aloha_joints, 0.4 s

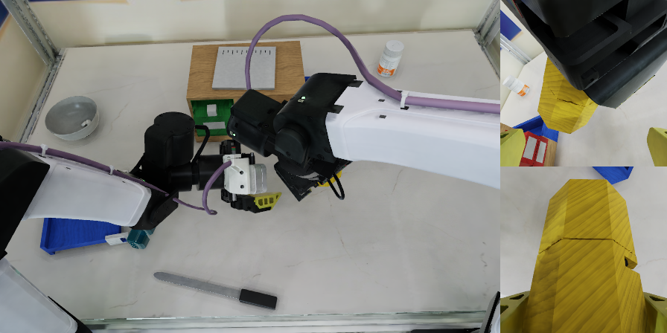R joints 54 103 82 -65 31 21, 274 -83 124, 44 -27 -86, 43 -77 47, 64. L joints -31 99 33 45 45 52, 278 -6 113, 20 -94 -27, -82 -1 -57, 82. Camera -41 14 619, 54 4 -84, -1 -100 -5
[-0.546, 1.725, 0.582, 0.778, 0.780, 0.911, 0.89, 0.938, 1.805, 1.424, -1.143, 0.546, 0.360, 0.69]

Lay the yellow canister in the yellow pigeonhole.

[-0.382, 1.518, 0.528, 0.486, 0.871, 1.037, 0.90, 0.938, 1.805, 1.424, -1.143, 0.546, 0.360, 0.25]
